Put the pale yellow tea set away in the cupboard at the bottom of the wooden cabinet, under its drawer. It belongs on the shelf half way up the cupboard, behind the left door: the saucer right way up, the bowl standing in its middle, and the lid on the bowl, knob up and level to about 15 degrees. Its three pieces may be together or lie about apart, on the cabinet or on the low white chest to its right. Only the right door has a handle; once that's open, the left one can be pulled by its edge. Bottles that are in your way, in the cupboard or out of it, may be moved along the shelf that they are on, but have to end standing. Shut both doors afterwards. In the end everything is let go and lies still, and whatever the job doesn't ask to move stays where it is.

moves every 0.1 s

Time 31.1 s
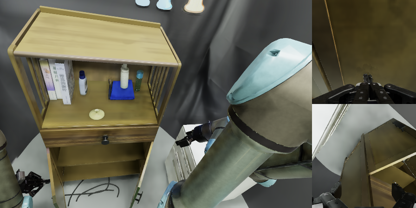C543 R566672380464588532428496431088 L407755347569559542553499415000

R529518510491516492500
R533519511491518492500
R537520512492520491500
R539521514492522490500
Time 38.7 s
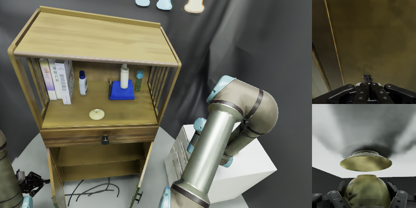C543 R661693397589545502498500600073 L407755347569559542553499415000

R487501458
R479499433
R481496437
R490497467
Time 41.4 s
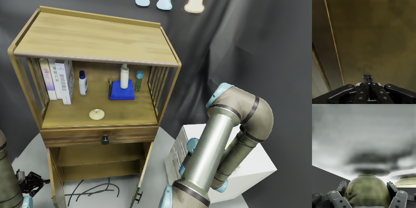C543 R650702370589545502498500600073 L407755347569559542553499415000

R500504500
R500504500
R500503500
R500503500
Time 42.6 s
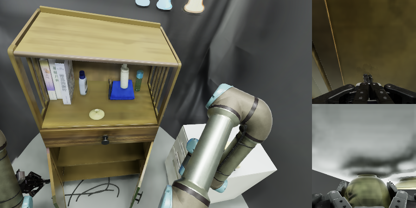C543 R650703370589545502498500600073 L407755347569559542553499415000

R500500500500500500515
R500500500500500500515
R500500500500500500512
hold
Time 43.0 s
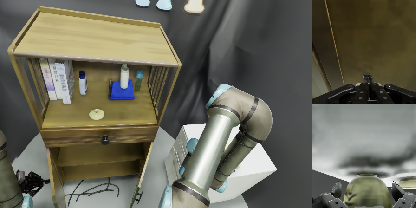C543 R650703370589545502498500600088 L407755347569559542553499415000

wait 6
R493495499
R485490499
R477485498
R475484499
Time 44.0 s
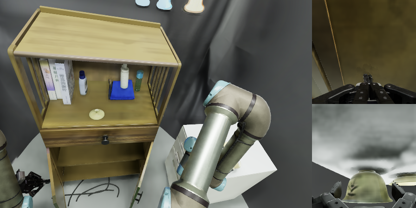C543 R645699370589545502498500600088 L407755347569559542553499415000

R467479498500500500460
R460474498500500500460
R462475498501500499460
R470480499501500499460
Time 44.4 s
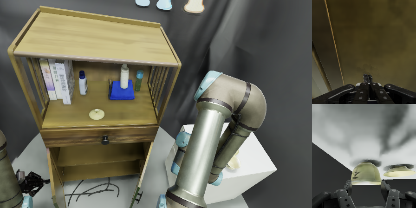C543 R632691369589545502498500600051 L407755347569559542553499415000

R485490499500500500463
R493495500500500500471
R500500500500500500484
hold
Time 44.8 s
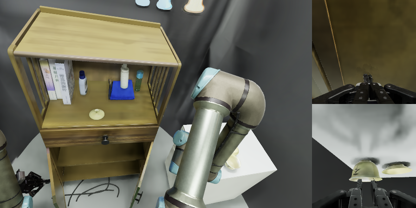C543 R630689369589545502498500600018 L407755347569559542553499415000

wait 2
R500501500499499501500
R501502501497497502500
R503502502495493504500
R505502503493489505500
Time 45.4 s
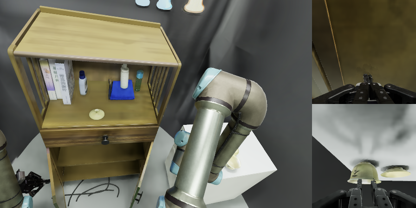C543 R630690370588548505492504600018 L407755347569559542553499415000

R505500505491485505500
R505499507490482504500
R504495508490480503500
R503492509490479501500
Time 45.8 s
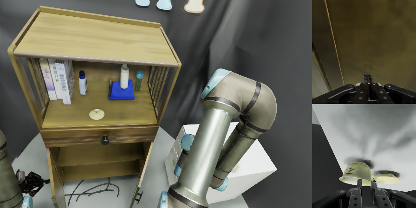C543 R632690372582554518469515594018 L407755347569559542553499415000

R502489509490479499500
R502488510492480498500
R502488508493483497500
R501489507495487497500
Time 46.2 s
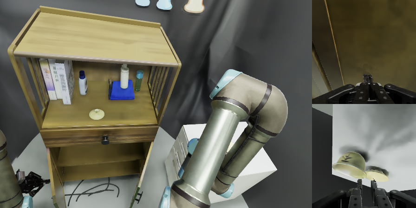C543 R633686376577555532449525582018 L407755347569559542553499415000

R500492504497491497500
R500495501499496499500
hold
hold
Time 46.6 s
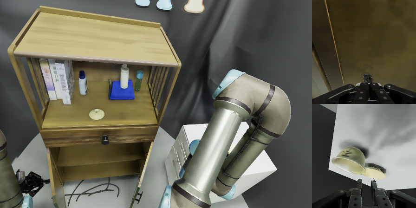C543 R633684376576554535445527579018 L407755347569559542553499415000

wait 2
R500500501499499499500
R500501502496498498500
R501503504492495496500
R502505506488492495500
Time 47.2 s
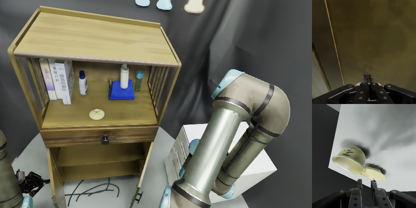C543 R633685377577554534443534575018 L407755347569559542553499415000

R503506508485489493500
R504508509481488492500
R504509510479486490500
R504510511477485490500
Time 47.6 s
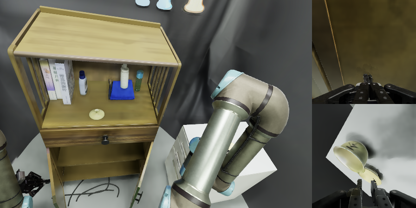C543 R634687380577555533437555554018 L407755347569559542553499415000

R504510511476484489500
R504510511475484489500
R504510511475484489500
R504510511476484490500
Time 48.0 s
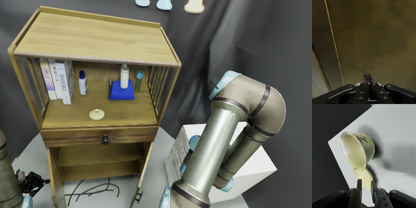C543 R636690384577555532438575520018 L407755347569559542553499415000

R504509511478485491500
R503508510479486491500
R502507509482488492500
R502506507485490494500
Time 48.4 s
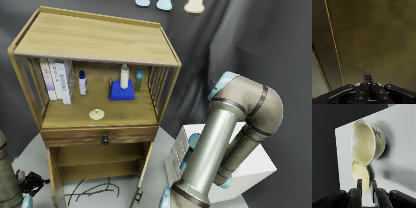C543 R637693388577556530445583490018 L407755347569559542553499415000

R502505505489492496500
R501504504493495497500
R501502502497498498500
hold
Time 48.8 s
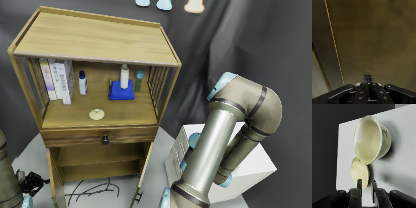C543 R638693389577556530448583480018 L407755347569559542553499415000

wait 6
R504504502
R507508503
R511512504
R508509503
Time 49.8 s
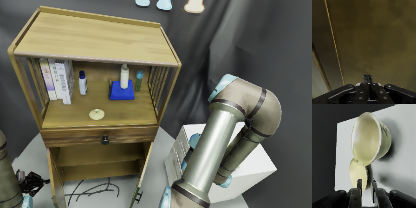C543 R640697390577556530448583480018 L407755347569559542553499415000

R509509503
R509509503
R512511504
R512511504
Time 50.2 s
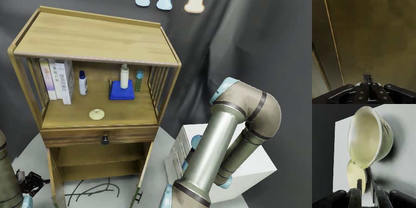C543 R644700391577556530448583480018 L407755347569559542553499415000

R509508503
R508506503
R509505504
R512505505
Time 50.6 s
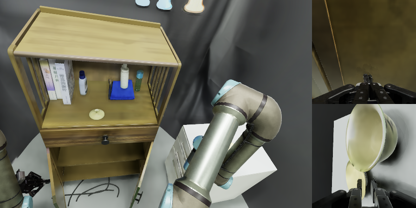C543 R647702392577556530448583480018 L407755347569559542553499415000

R512504505
R511502504
R510502504
R507501502
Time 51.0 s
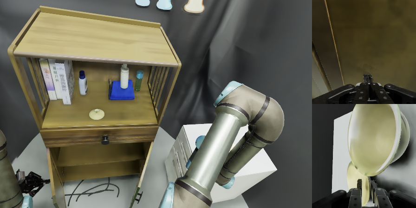C543 R651703393577556530448583480018 L407755347569559542553499415000

R503501501
hold
R500500500499500500482
R500500500499500500482
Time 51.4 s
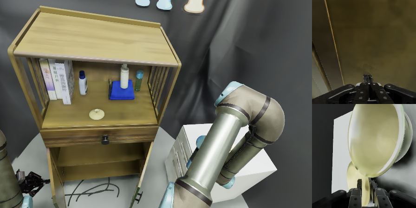C543 R652704393577556530448583480011 L407755347569559542553499415000

R500500500500500500482
hold
hold
hold
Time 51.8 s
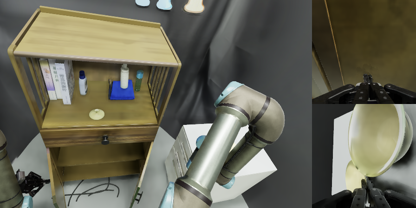C543 R652703394577556530448583480004 L407755347569559542553499415000

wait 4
R500491500
R500482500
R500475500
R500475500
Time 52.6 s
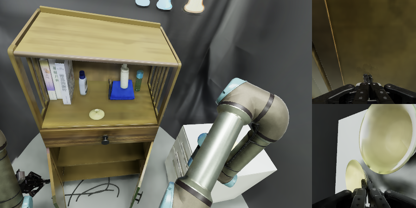C543 R652698394577556530448583480004 L407755347569559542553499415000

R500484500
R500492500
hold
hold
R493500501500498501496
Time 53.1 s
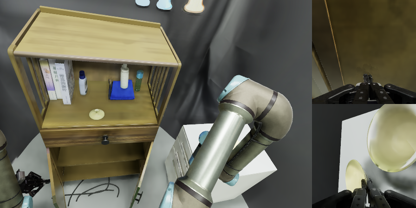C543 R652695394577556530448583480004 L407755347569559542553499415000

R472501504499495501496
R441503508498489501496
R411503509498484501496
R389503503497479502496
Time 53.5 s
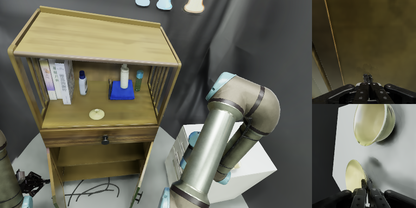C543 R629695397571558540450582471004 L407755347569559542553499415000

R374504493496476503496
R366502481496473502496
R366499468496472502496
R372497455496471501496
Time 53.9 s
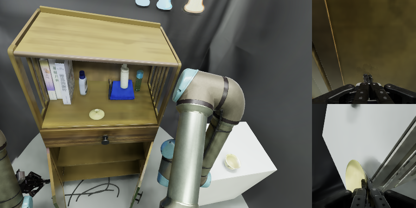C543 R582696391553562558461578452004 L407755347569559542553499415000

R383496445495472501496
R399493441496474501496
R416493440495477500496
R435492447497480500496
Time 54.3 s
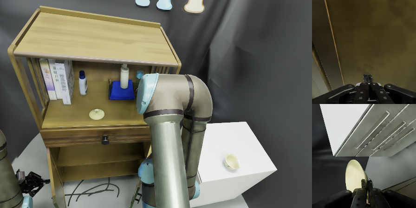C543 R545694371532566568478575437004 L407755347569559542553499415000

R454493458498485500496
R473496473499490500496
R488499487499496500496
R497500496
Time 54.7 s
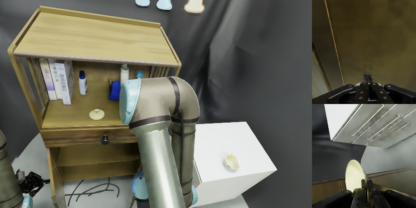C543 R536692363525567570486574434004 L407755347569559542553499415000

hold
hold
hold
R491503501500498500496
R467512502501493500496
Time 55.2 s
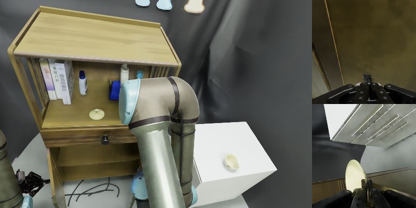C543 R534693363524567570486574434004 L407755347569559542553499415000

R433524502503487501496
R402533496504481503496
R382537484505478504496
R376538469505477504496
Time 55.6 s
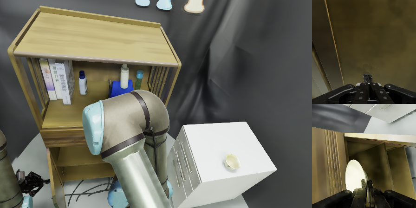C543 R499704361504563577499577437004 L407755347569559542553499415000

R382535458504478504496
R404527456503482504496
R437517466502488503496
R472508483501495501496
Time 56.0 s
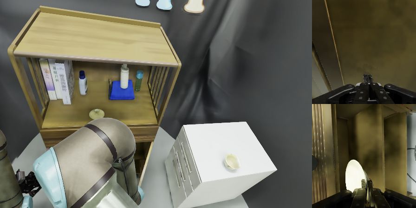C543 R467713349485560579508580441004 L407755347569559542553499415000

R493503496
hold
hold
hold
R496503503
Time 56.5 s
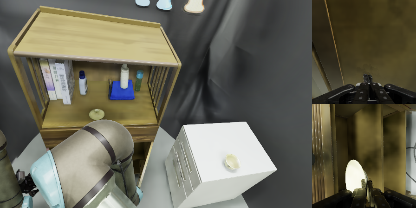C543 R466713348485560578509580440004 L407755347569559542553499415000

R489514511500499500496
R478529523501498500496
R469544534501497500496
R463554543501497500496
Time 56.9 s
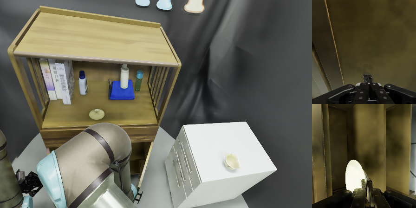C543 R457724358483559579510581442004 L407755347569559542553499415000

R462561549501496500496
R463564552502496500496
R467564552503495500496
R472560549503496499496
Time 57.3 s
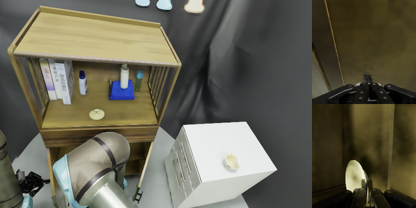C543 R445746377479557580512582445004 L407755347569559542553499415000

R479554544502496499496
R485544537502497499496
R491534528502497500496
R495522517
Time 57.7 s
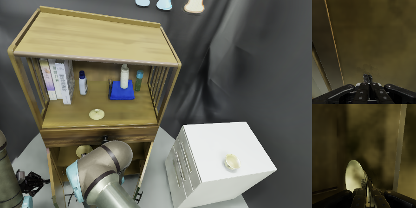C543 R440760390476554581515584448004 L407755347569559542553499415000

R498511507
R500504501
R501502499
R501502499
R501502499
R501502499
R501502499
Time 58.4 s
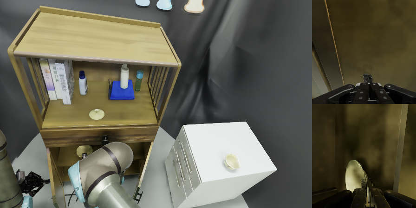C543 R439762392476554580515584448004 L407755347569559542553499415000

hold
hold
R500501500
R500502500
R500503500
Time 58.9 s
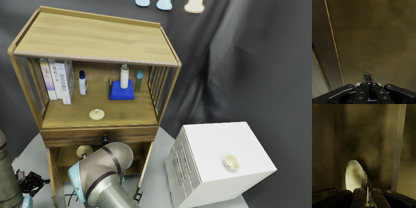C543 R440763391476554580515584448004 L407755347569559542553499415000

R499503500
R499503500
R499503500
R500503500
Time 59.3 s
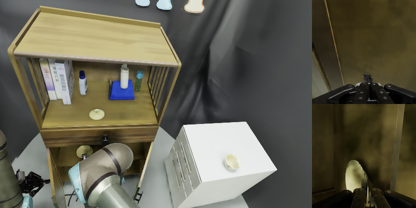C543 R440764391476554580515584448004 L407755347569559542553499415000

R500502500
R500502500
R499502500
R499503500
